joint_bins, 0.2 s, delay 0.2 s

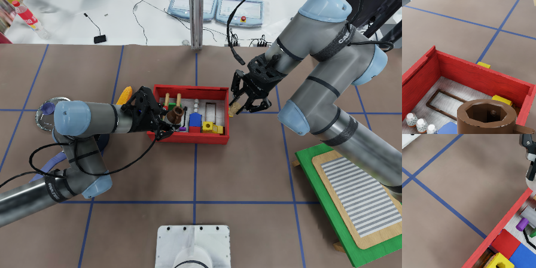R joints 51 -55 104 -89 145 -68, 476 -138 274, -18 39 -90, 79 61 11, 30. L joints -33 -115 -100 -144 -103 -17, 467 68 198, 32 -63 -70, -90 -43 -2, 54. Camera 188 -20 788, 36 -1 -93, 0 -100 1

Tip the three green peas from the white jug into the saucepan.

128 128 128 128 128 128 1 128 128 128 129 127 129 43
